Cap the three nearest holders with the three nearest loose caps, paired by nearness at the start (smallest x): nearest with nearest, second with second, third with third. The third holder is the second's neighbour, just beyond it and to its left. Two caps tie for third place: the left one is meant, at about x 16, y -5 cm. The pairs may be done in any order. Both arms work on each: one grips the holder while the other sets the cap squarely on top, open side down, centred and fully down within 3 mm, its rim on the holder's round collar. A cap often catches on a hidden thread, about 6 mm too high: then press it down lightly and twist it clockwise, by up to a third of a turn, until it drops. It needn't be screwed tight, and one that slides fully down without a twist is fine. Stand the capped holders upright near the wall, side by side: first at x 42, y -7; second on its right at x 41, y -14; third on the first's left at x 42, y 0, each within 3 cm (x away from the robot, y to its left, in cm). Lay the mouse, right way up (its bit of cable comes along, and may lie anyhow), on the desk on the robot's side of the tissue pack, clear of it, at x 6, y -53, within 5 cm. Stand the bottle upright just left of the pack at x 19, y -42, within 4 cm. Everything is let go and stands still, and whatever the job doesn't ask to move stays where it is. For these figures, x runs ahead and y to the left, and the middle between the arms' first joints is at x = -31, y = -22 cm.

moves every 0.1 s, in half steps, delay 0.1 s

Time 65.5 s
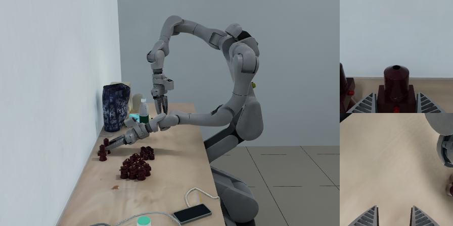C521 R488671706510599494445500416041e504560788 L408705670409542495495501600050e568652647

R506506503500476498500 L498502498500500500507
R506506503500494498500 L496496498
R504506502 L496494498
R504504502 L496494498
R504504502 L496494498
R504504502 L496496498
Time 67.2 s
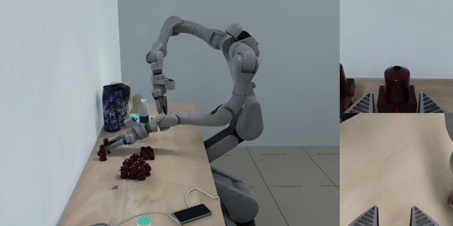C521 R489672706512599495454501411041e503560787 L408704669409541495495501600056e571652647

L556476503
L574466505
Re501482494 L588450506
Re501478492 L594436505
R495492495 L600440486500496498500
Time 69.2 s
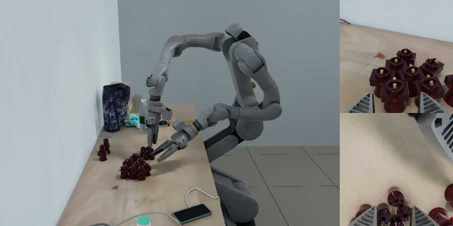C521 R476695652492600494460492409041e505585736 L479696615422548460455501589056e633646651

R502504500
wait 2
R498516498 L496504500
R496528496 L492510499
R497538494 L483520492500498500500
R497546494 L473526487
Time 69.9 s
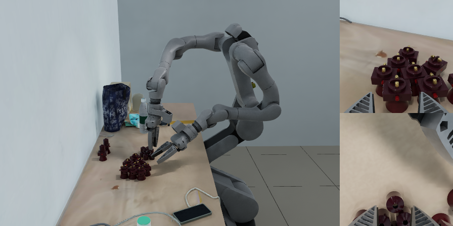C521 R476699652492600495460492409041e507589734 L477698615423548459454502589056e631647651

R499540494 L470526482
R500532496 L470522484
R500526498 L469518486
R500526498e510532499 L469516486502498502500
R500524498e510532499 L475510489e478508479
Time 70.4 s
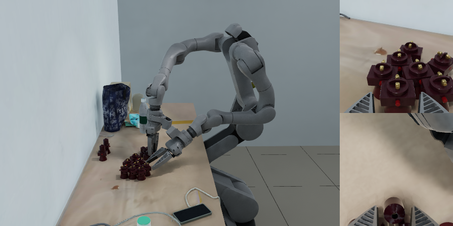C521 R475707650491599495461492408041e509595732 L471704611423548458453502588056e624650650

R506526503 L481506492e484506480
R502516502500500500496 L489502495
R500506500 L492502499
R498500500500500502473 L496500500500500500464
R498498500500500502476 L496500500500500500464
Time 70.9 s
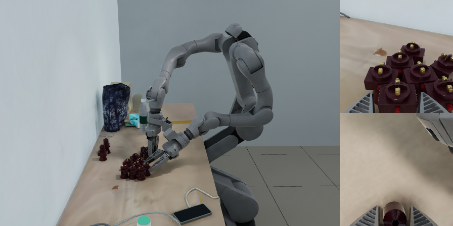C521 R476710651492600495460492409027e510599732 L468705610423548458453501588050e621651647

R494498499500500502486 L498500500500500500471
R494498499500500502486e502506500 L500500500500500500471
R494498499500500502486 L500502500500500500471
hold
hold
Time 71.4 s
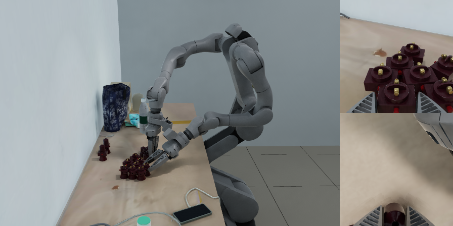C521 R476710651491599494460491409027e510599732 L468705610423548458453501588050e622650648

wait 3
R500492500 L511492507
R500484500 L525484513
R496460502 L550470534500506500490
R496442502 L570462553500510500490
R502426514500498500490 L558470573498526498490
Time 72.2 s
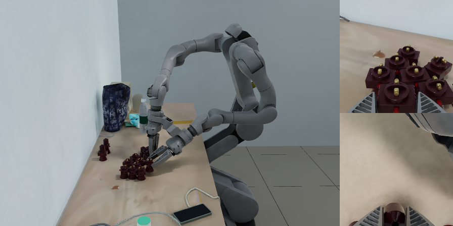C521 R476704651492600495461492408027e508594735 L476699616421547461456501590050e629647646

R507418527 L536476587498540498490
R511422546500496500490 L527482596500546498490
R517430558500494502490 L525486596498546498490
R522436567500494502490 L524490604498548498490
R524440567498492502490 L521490611498548500490
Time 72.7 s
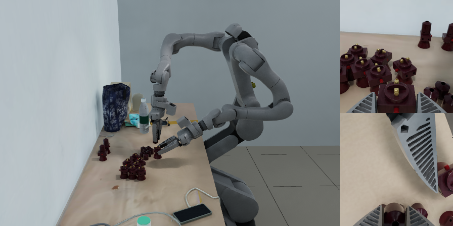C521 R483687663492600495466493406027e501579748 L482694642412548494494501600050e641637635

R523442565498492500490 L518496617498546500490
R523446565498494500490 L517502627500544500490
R518456552 L514504618500540502490
R515466542500496502490e503450541 L511508610498536502490
R509492525e504468521 L507506577498526500490
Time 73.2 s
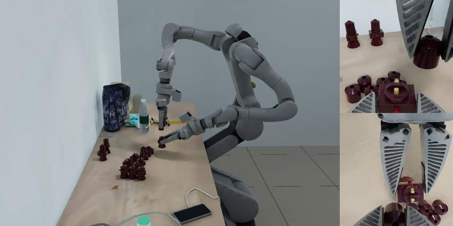C521 R489676678493600494471492405027e498568763 L487695674416548526530501595049e640633623

R505508511 L503502547498518500490
R504518500 L502504520498508500490
R500520496 L501502506
R498514496
R498504498
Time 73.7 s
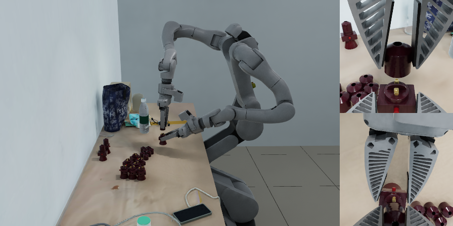C521 R490679679492600494472492404027e499566764 L487695680418548532537501593049e636634620

hold
hold
hold
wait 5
R500506500
R502510500
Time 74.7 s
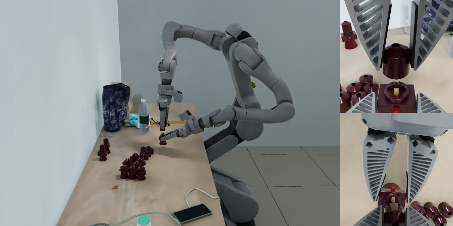C521 R490680679492599494472492404027e499567764 L488695680418548532537502593049e636634620

R506512499
R506508499
R504508500
R504510500
R504512500
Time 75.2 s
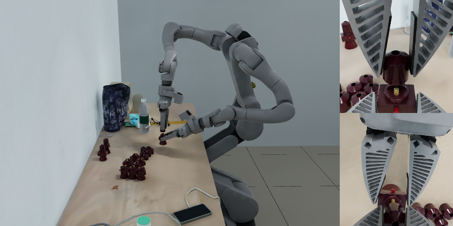C521 R490682679492599494472492404027e499568764 L487695680418548532537502593049e636634620

R502510500
R502510500
R502512500
R502508500
R502506500
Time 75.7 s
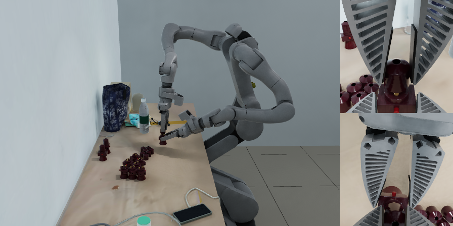C521 R490684679492599494472492404027e498569763 L487695680418548532537502593049e636634620

R500506500
R500508500
R502508500
R502508500
R500508500
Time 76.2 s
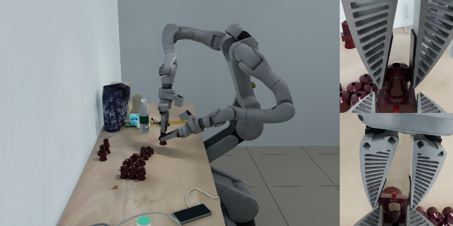C521 R491685678492599494472492404027e498570763 L488696680418548532537502593049e636634620

R500500500
R500500500 L498496502
R500498500 L498496502
R500496502 L498496502
R502494502 L498496502
R502494502
R502496502
R504496500
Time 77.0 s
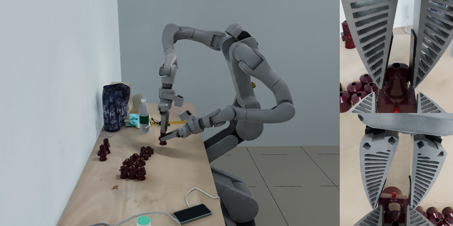C521 R490685678492599494472492404027e498571762 L488696680418548532537502593049e636634620

R504496500
R502496500500516500490
R502500500500534500490
R504506498500540498490 L502504498
R504510498500540498490 L502504498
R504510498500540500490 L502504498
R502510500500540500490
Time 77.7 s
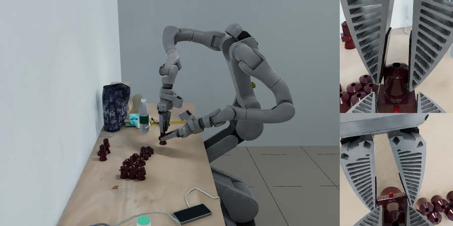C521 R490685678490599497442491419027e499574759 L487696680418548532537502593049e636634620

R502510500500540498490
R502510500500540498490
R504510500500540500490
R504512502500540500490
R504512502500540498490
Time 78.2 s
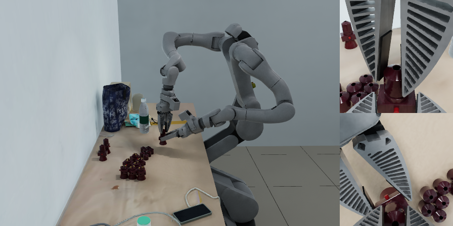C521 R490686678489599500417491445027e500582753 L488696680418548532537502593049e636634620

R504512502500542498490
R504512502502542498490
R500508502502540500490 L498496500
R496500502502540500490 L494492499
R496498502502542500490e506468468 L494490499
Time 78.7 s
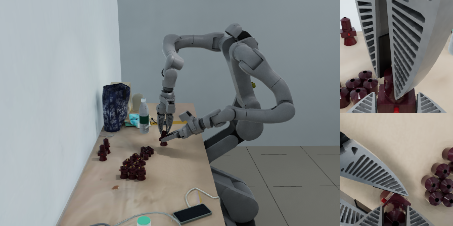C521 R491688677491600503403492479027e501583745 L488697680419549532537501593049e636634620

R496498502502540500490 L494490499
R498496502500540500490 L494492499
R500500502500540500490 L496494500
R500506502500540500490e503466488 L496498498
R500506500500540500490e501450488
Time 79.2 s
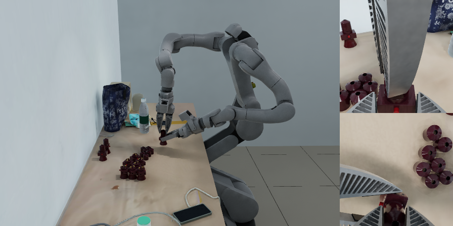C521 R490688678493600507402492517027e502580741 L489697681419549532538501593049e636634620

R496494500500538500490 L492490497
R496494500500538500490 L492488497
R498498500500540500490 L495492495
R500500500500540500490 L495494495
R500502500500538500490 L495494495
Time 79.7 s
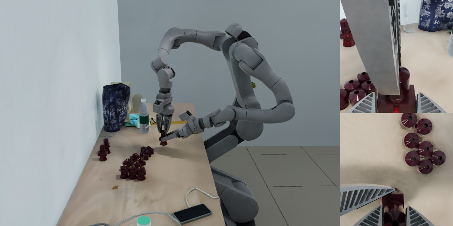C521 R490687678496599509414492551027e503572740 L488696681419548533538501593049e636634620

R500502500500538500490 L495496495
R502500500500540500490 L496496496
R500500500500500500490 L496496498
R500500500500500500490 L498496498
R504500502500510500490
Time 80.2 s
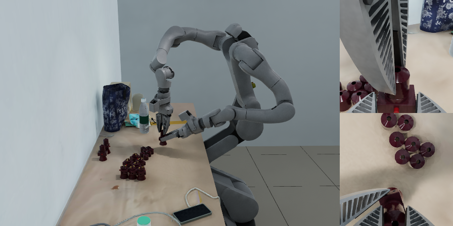C521 R489687677497600509425491566027e502570741 L488696680418548532537501593049e636634620

R502500502
R504498502
R504498502
R504496502
R504496502 L502504502
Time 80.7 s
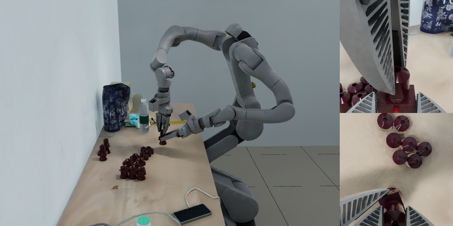C521 R488686677496600509427491568027e502569741 L487695680418548532537502593049e636634620

R504496502 L502506502
R506498501 L504506500
R506498501 L504508500
R506500501 L504508500
R506500501500500498516 L504508500
R506500501500500498516 L504508500
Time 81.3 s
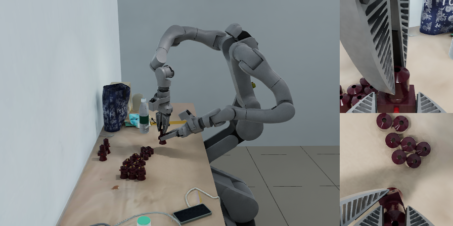C521 R488686677496599509427491568030e502569741 L487695680418547532537502593049e636634620

R504500500500500498513 L502506500
L502506500
L502504500
hold
hold
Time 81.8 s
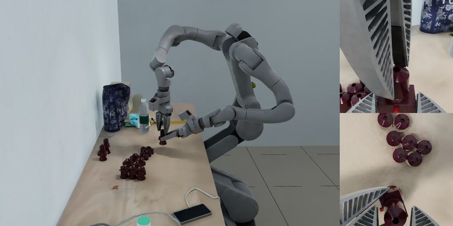C521 R489685678497600509427492568041e502567743 L487695680418548532537502593049e636634620

R500490498496496502500
R500478498492492503500
R492452497481486506500
R490434499475480507500
R491444521479472506500 L487496492500498500490
R491464539488466503500 L476492485500494500490
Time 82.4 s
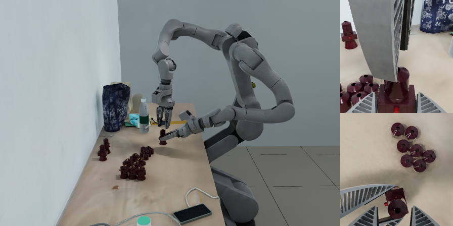C521 R489676678494600494416498555041e500562756 L487696680418548532537502593049e635636621

R498480554494460499500 L444480465502486500490
R499486558496458500500 L417472452502480502490
R505492561496460498500 L397468437500476504490
R505494557496462498500 L391474435500474502490
R503498545498474498500 L389482436502474502490
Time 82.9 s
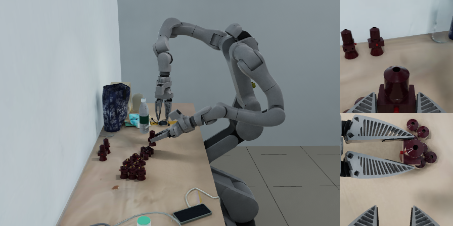C521 R489672693498599488402500518041e500562772 L465692665414548515518502598049e620645627

R502500532500486498500e507488529 L389486436502474502490
R498500514500494500500e507474511 L389488436502472502490
R490492499 L387488436502472502490
R491492493 L389488434502474502490
R495496495 L389488434500474502490
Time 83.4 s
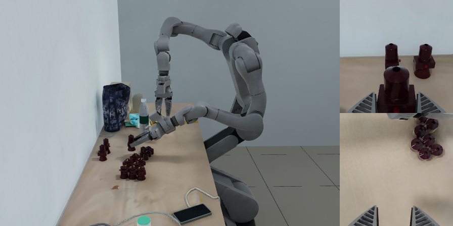C521 R490673697500599488401501514041e501561777 L440692649413548496496501600049e599653635

R494498497e504476496 L387490430500472502490
R494498497e504472496 L387492432502472502490
R495492493 L396508441502478504490
L405528453502484504490
L433546468500490502490
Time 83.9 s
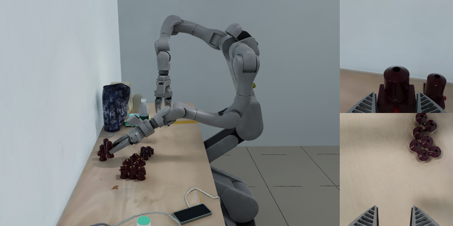C521 R489672696499599488401500514041e501558776 L415697633415548478476501597049e576653641

L456550483
Re504480496 L477538491
Re504478496 L489522495
R498496496 L495506495500500502514
L498500496500500502508
